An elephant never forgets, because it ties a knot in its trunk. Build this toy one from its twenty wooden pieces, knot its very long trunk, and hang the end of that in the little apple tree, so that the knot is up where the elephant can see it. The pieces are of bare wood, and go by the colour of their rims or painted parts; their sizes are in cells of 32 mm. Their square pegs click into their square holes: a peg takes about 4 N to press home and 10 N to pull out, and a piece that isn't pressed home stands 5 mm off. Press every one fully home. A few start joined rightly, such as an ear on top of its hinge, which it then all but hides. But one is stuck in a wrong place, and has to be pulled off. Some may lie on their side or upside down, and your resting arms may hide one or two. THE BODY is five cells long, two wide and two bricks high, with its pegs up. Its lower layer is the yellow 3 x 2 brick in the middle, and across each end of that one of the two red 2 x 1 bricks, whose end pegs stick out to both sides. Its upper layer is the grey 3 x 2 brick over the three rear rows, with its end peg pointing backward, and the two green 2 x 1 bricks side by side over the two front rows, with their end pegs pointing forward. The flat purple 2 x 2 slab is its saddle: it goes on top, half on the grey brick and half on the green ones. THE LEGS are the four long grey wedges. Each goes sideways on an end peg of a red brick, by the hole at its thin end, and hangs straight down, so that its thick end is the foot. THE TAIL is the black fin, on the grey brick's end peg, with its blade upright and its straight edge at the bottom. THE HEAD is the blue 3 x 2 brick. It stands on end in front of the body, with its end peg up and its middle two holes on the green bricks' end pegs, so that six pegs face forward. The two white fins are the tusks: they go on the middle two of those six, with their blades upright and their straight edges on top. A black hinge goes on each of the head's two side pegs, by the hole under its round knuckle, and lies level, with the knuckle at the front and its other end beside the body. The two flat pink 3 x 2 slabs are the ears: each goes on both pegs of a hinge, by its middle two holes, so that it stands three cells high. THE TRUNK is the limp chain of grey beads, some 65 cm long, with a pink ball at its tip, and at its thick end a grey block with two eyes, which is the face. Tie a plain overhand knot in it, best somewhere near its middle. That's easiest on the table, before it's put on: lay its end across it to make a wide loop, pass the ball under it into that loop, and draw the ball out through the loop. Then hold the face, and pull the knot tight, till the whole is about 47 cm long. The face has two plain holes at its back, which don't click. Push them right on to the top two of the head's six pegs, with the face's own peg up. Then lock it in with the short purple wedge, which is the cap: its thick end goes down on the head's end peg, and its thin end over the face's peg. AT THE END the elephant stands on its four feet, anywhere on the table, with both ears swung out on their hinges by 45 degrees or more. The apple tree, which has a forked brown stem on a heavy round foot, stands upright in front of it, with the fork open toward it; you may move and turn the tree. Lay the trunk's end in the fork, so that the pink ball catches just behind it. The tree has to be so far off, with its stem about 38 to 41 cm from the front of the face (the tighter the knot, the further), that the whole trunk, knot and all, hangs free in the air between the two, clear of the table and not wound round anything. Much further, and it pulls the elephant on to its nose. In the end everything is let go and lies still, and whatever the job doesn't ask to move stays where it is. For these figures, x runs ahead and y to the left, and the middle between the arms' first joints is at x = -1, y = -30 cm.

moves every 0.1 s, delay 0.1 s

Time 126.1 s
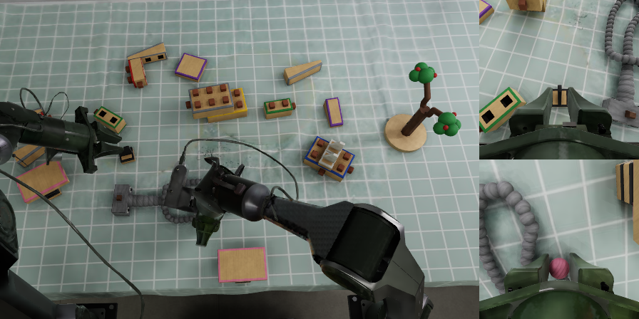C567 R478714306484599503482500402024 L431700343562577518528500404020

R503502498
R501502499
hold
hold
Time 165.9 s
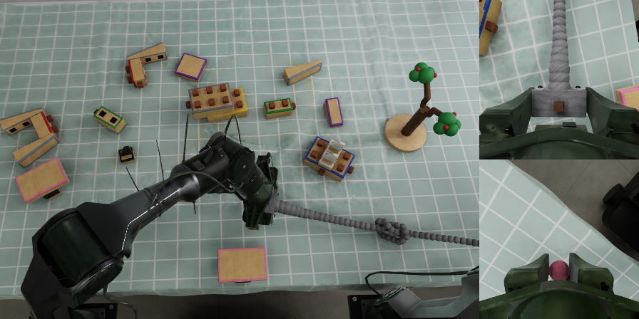C567 R624703289499600499423499436024 L513702311535593494483500402063

R503500500 L500498500
L500498500
hold
hold
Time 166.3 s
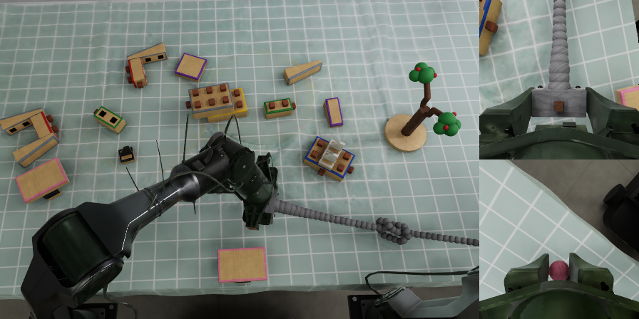C567 R625703289499600499423499436024 L513702311535593494483500401063

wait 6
R498502501 L500503500
R496505501 L500506500
R490511502 L500513501
R484517503 L499519500
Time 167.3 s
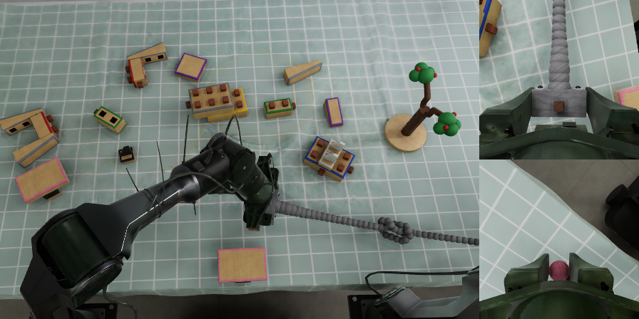C567 R625704289501600500423501436024 L513702311536593494483500402063

R485514502 L498519499
R484514501 L499521499
R483514500499501503490 L500520500
R481515499498501503490 L501519500
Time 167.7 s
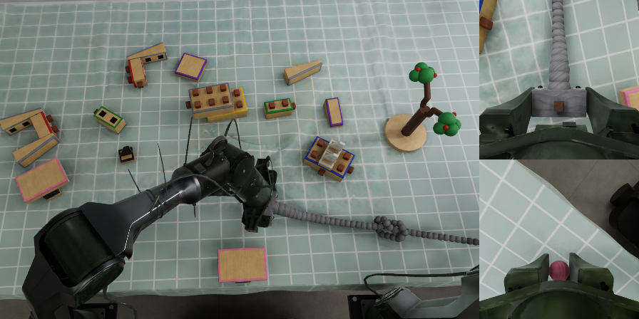C567 R624707290503600502423503436024 L512705311535594495482501402063

R482513498498501504490 L501516499
R484513498498500504490 L501515499
R485513497498500504490 L502515499
R485514497498500504490 L502515499
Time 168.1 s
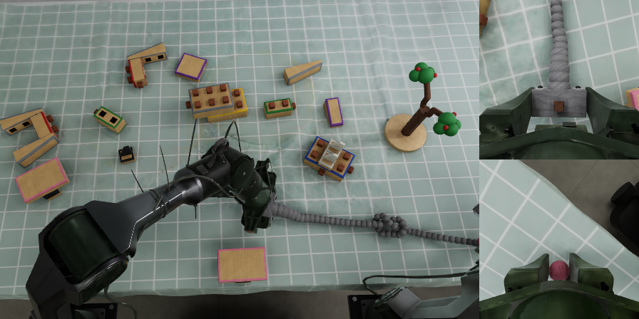C567 R622710291504600502423504436024 L512709311534594495482501402063

R485512497498500504490 L501513498
R485510497498500505490 L501512498
R486510496498500505490 L501512498
R486509496498500505490 L502511498
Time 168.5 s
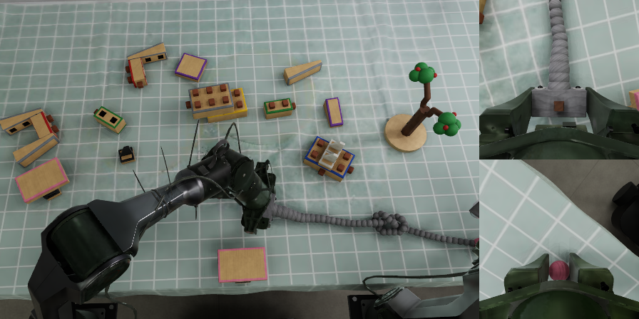C567 R622712291504600502423504436024 L512710311534594495482501402063

R486507496498501505490 L502510499
R485506496498501505490 L501509498
R485506496497500505490 L502508498
R485506496497500505490 L502507499
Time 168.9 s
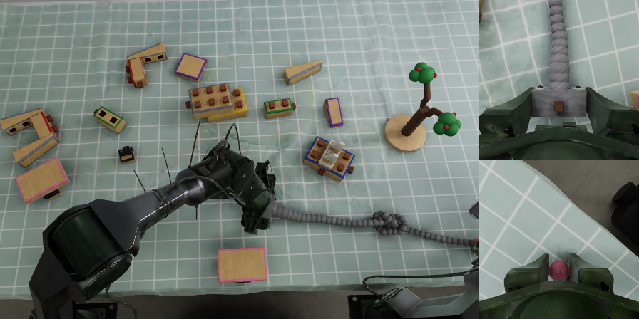C567 R622712291504600502423504436024 L512711311534594495482501402063

R486506496498500505490 L502507499
R486505496498500504490 L501507499
R486505496498500504490 L502507499
R486505496498501505490 L502507498
R486505496498500505490 L501507499
R486505496498500505490 L502507499
R486505496498500504490 L502507498
R486505496498500505490 L501507499
R486505496498501505490 L502507499
R485505497498501505490 L502507498
R485505496497500505490 L502507498
R486505496497500505490 L502507499
R486505496498500505490 L502507499
R486505496498500504490 L501507499
R486504497498500504490 L501507499
R486505496498501505490 L502507499
R486505496498500505490 L502507498
R486504496498500505490 L502507498
R486504496498500504490 L502507499
R486504496498501504490 L502507499
R486504496498501504514 L502507498498499500515
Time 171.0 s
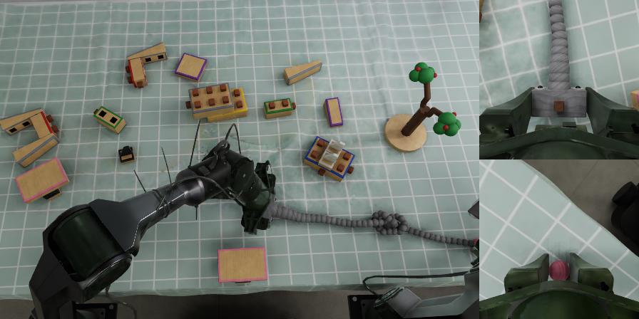C567 R622713291504600502423504436024 L512711311534594495482501402063

R486505496498500505513 L502507498498500500515
R486504496498500505510 L502507499498499499512
R486504497498500504500 L501507499
R486504497498500504500 L501507499
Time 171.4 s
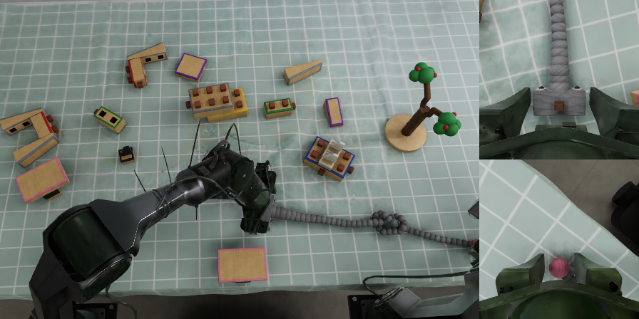C567 R622713291504600502423504436035 L512711311535594495482501402076

R486504496498501504500 L501507499
R486504496498500504500 L501508499
R486504496498500504500 L501507499
R487503496498500504500 L501507499
R487498497498500504500 L499501499
R487492497498500504500 L498495499
R488481497498500504500 L496483500
R490471498498500504500 L495472503
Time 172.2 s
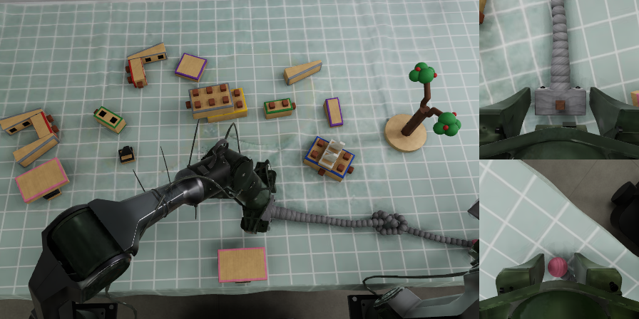C567 R622712291503600502423504436035 L512710311535593495482501402076

R490473498498500503500 L494468513498497499500
R489479497498500503500 L493470523498495497500
R488488497498500504500 L494480520498495498500
R489493497498500504500 L493485524497494497500
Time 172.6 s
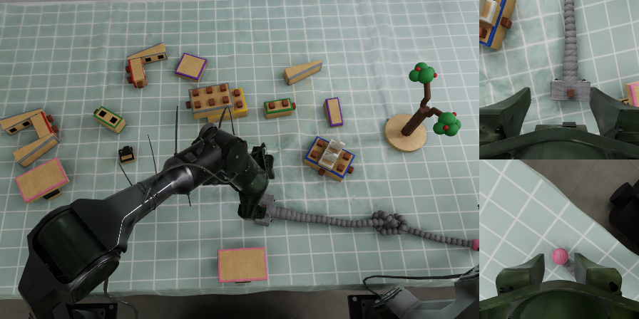C567 R622704291503600501423503436035 L510698318538593497486502401076

R489497498499500503500 L493487529497493496500
R489498498499500503500 L494487532496493495500
R489499498499500503500 L492490535496493494513
R489499498499500503500 L490491534496493494513
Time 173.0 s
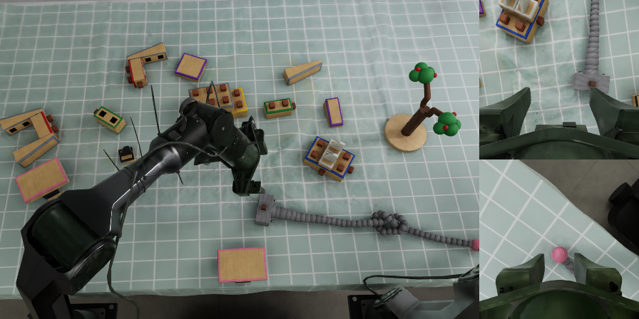C567 R622703291503600501423503436035 L507692328542591500494503400080

R489499498499500503500 L490492533496494494507
R489499498499501503500 L489492533496494494500
R489499498499501503500 L487493534497495494500
R489499498499500503500 L487493532497495494500
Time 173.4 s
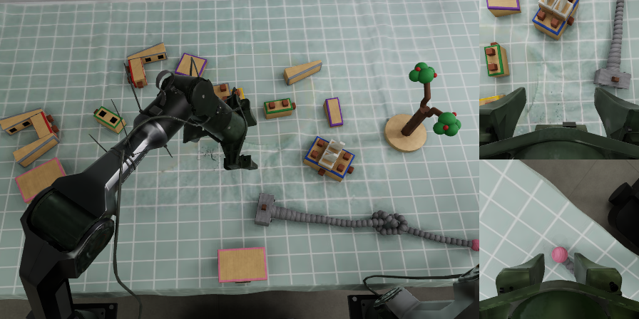C567 R622703291503600501423503436035 L502687342548588503503502400089

R489499498499500503500 L485497533498495493500
R489499498499500503500 L485502534498495493500
R489499498499500503500 L485505533498496493500
R489500498499500503500 L484507534498496493500
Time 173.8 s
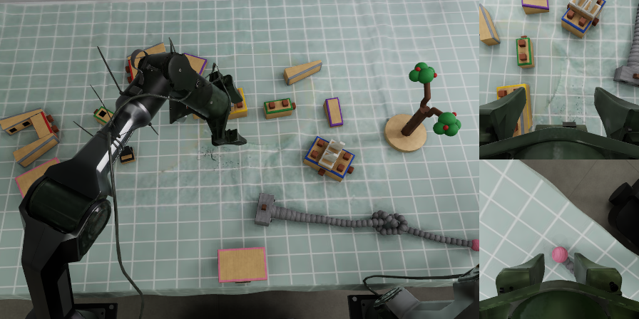C567 R622703291503600501423503436035 L495685354553584508511503401089

R490501498499500503500 L482508534499496493500
R492502498499500503500 L482509533499496493500
R492502498499501503500 L483510530500496493500
R492502498 L485509524499497494500
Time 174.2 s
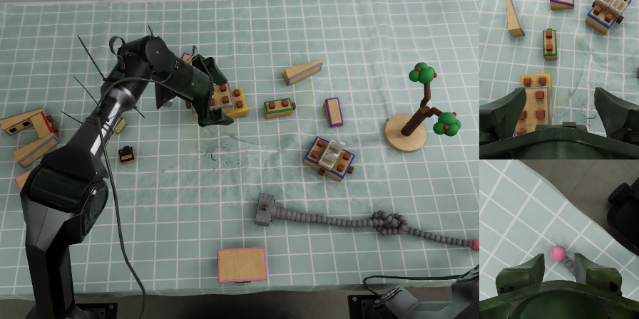C567 R621702291503600501423503436035 L487686365558581512517503401089

R493502498 L488508520499498495500
R493502498 L492506516500498495500
R493502498 L494506512499499496500
R493502499 L496506509499499496500
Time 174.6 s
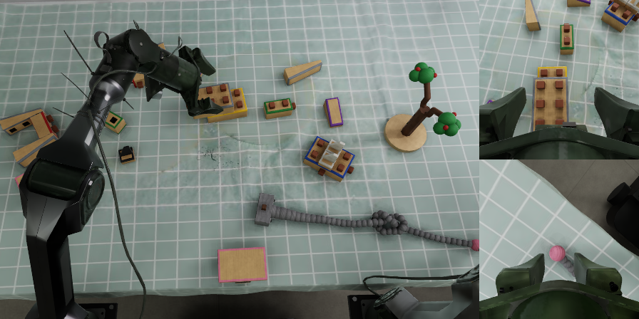C567 R621702291502600501423503436035 L483687370560579515520504402089

R493502499 L497506508499499497500
R493502498 L498506507499500497500
R493502498 L498506507499500497500
R493502499 L497506507499500497500
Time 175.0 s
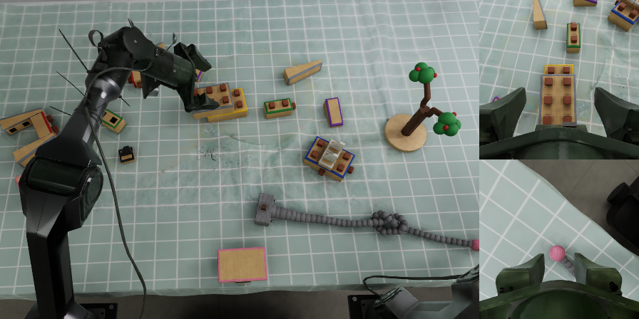C567 R621702291502600501423503436035 L481688373560578517522504402089

R493502499 L497506506499500497500
R493502498 L499506504499500497500
R493502498 L501506502498500497500
R493502498 L502506500498500497500
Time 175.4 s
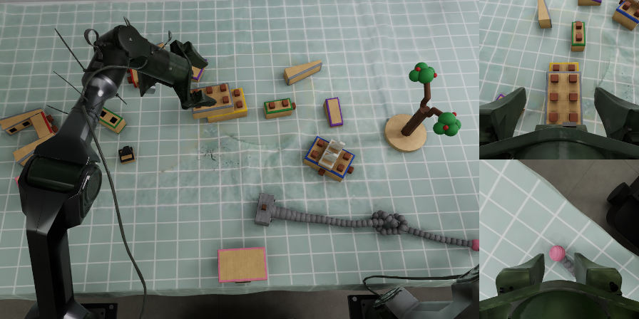C567 R621702291502600501423502436035 L479688375561577518523505403089

R493502499 L503506500
R493502499 L503506500
R494502499 L502506499
R495501499 L502506499
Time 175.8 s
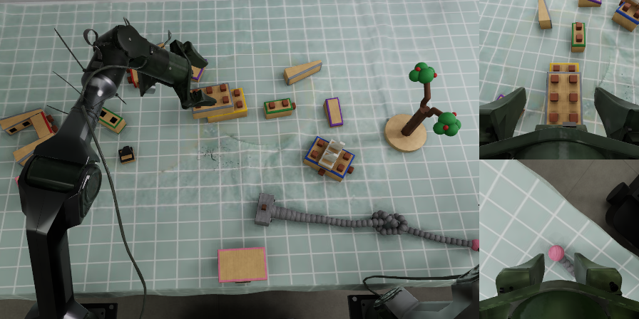C567 R621702291502600501423502436035 L479688375561577518523504403089

R495501499 L502506499
R496501499 L502506499
R496501500 L502506499
R496501500 L503506499
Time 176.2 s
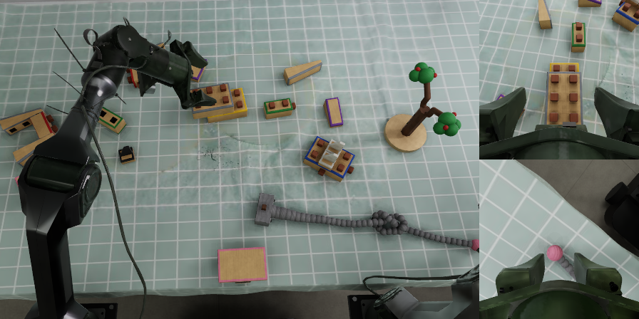C567 R620702290501600500423501436035 L479688375562577518523504403089

R497501500 L502506499
R497501500 L502506499
R497501500 L501507499
R497501500 L501507499
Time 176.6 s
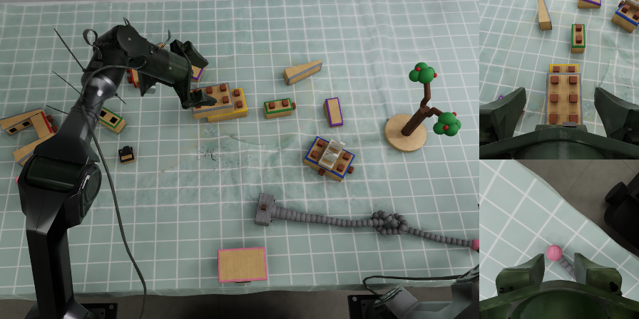C567 R620703290501600500423501436035 L479688375562576518523504403089

R497501500 L501507499
R497501500 L501507499
R498500500 L502507499
L501505499
L501503500
hold
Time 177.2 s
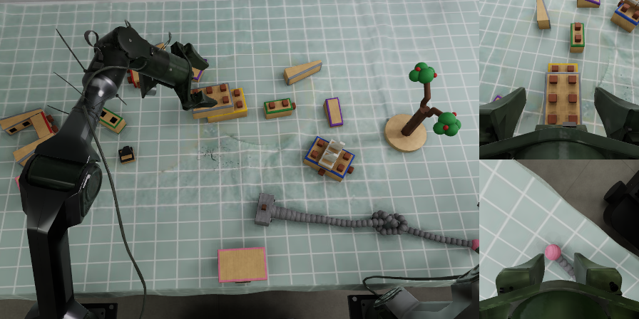C567 R620703290500600500423500436035 L480689375563576517522503403089

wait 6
L502504500
L503508500
L506519500499501501500
L509527500
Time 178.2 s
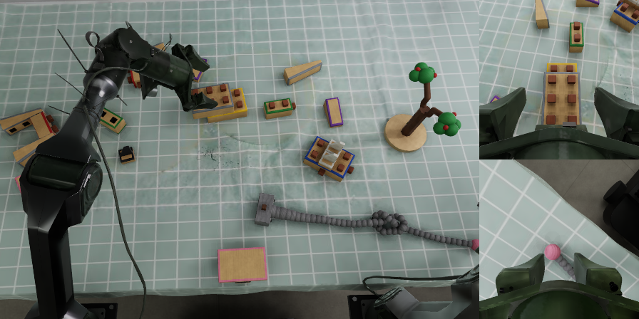C567 R619703290500600500423500437035 L480690375563576516522502402089

L508525500
L510522499500501500500
L510518499
L509516499
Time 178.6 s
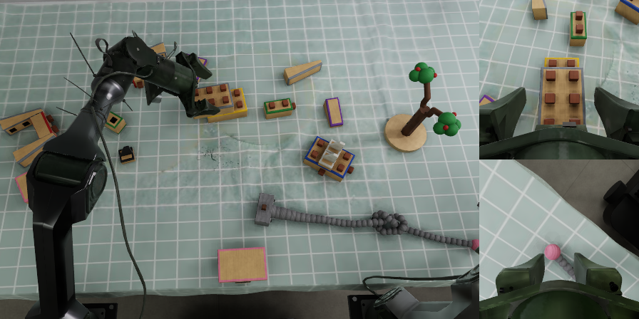C567 R619703290500600500423500437035 L481698375563577514522500402089

L508514498
L508512498500501500500
L508511498
L508511498
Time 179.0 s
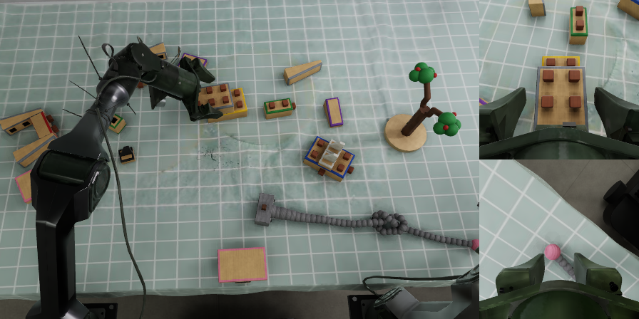C567 R619703290500600500423500437035 L482702375563576514521500402089

L507509499
L506508499
L506508498
L505506498
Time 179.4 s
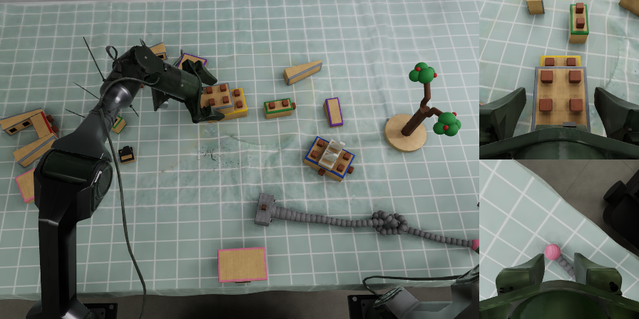C567 R619703290500600500423500437035 L483704375563576514521500402089

L505504498
L505503498
L505503498
L505502498
L504502498
L504503498
L504503498
L504502498
L504502498
L504502498
L504502498
L504502498
L504502498
L504502498
L503502499
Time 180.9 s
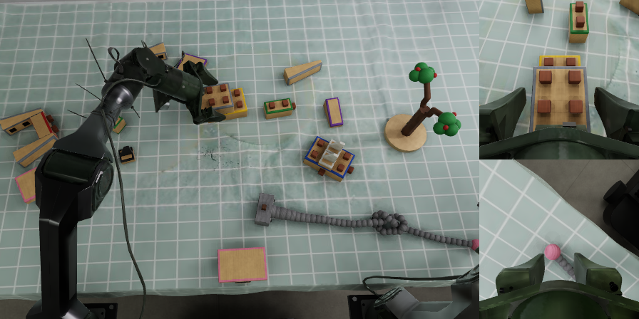C567 R619703290500600500423500437035 L484705375563576514521500402089

L502501499
hold
hold
L500500500500500500460
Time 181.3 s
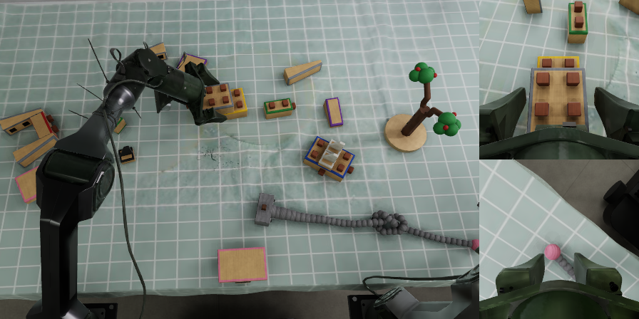C567 R619703290500600500423500437035 L484706374563576514521500402089

L500500500500500500460
L500500500500500500460
L500500500500500500460
L500500500500501500460
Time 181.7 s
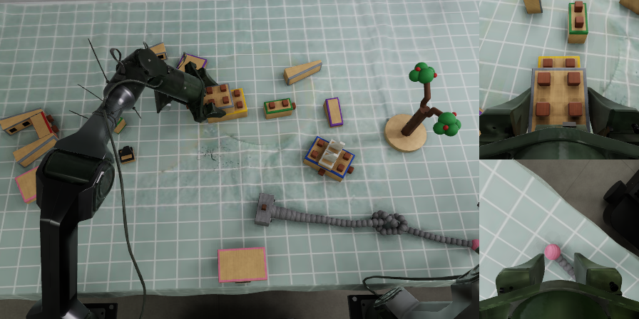C567 R619703290500600500423500437035 L484706374563576514521500402063

L500500500499500500460
L501496500
L501493500
L502482500
L502471499501501500490
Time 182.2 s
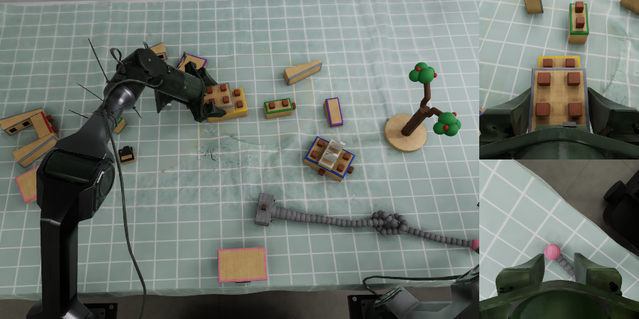C567 R619703290500600500423500437035 L485705375563577514521500402063

L503465488501503500490
L504463477501505500490
L504470465502507499490
L503480458501508499490
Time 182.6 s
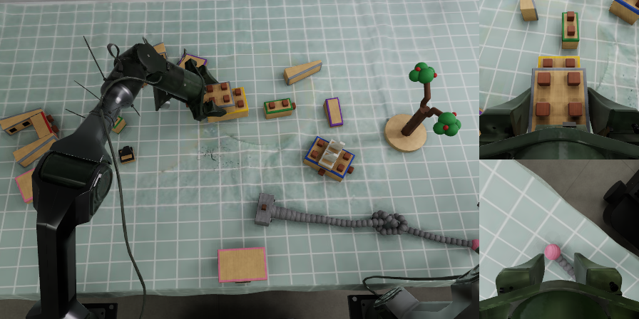C567 R619703290500600500423500437035 L485699371563577511519499402063

L502488460502507499490
L501491461502506499490
L500490462504505498490
L499490463504505498490
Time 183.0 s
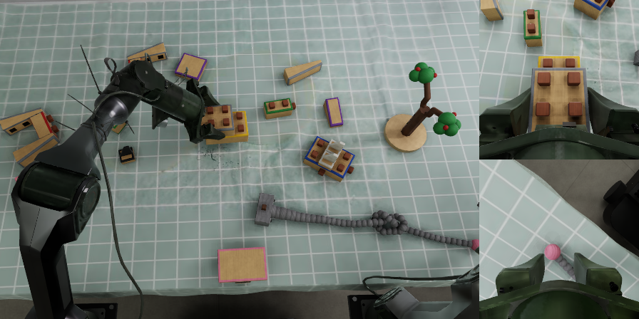C567 R619703290500600500423500437035 L485699355563578504510496401063

L499494465504505498490
L499496470503504498490
L499498475503503498490
L500495485503502498490
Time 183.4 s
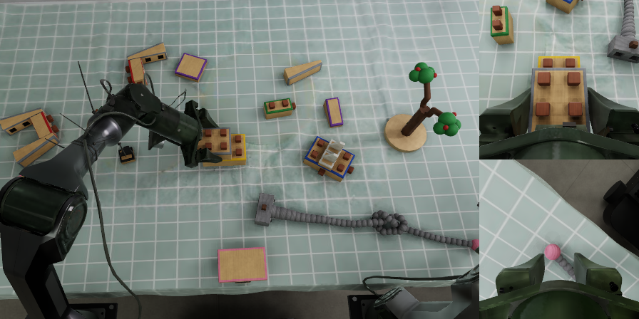C567 R619703290500600500423500437035 L485700342563578501505497400063

L501498493503501498490
L502500497503501498490
L502501499503500499490
L502501499
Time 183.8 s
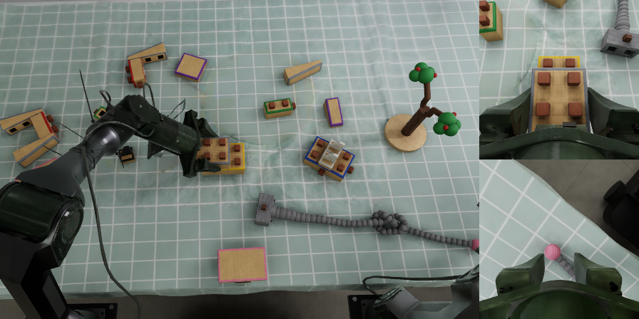C567 R619703290500600500423500437035 L484703339563577501504498400063

L502501500
L502501501
L502502501
L502501501
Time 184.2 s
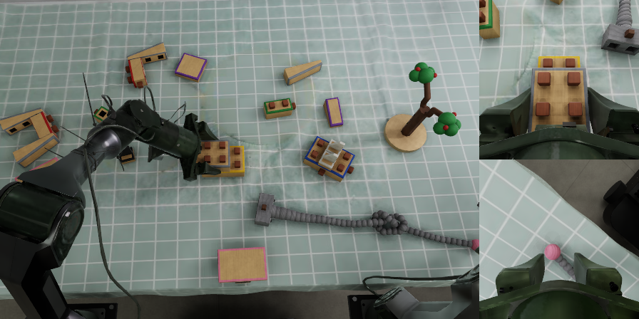C567 R619703290500600500423500437035 L484705339563578502504500400063

L502501501
L502502501
L501502501
hold
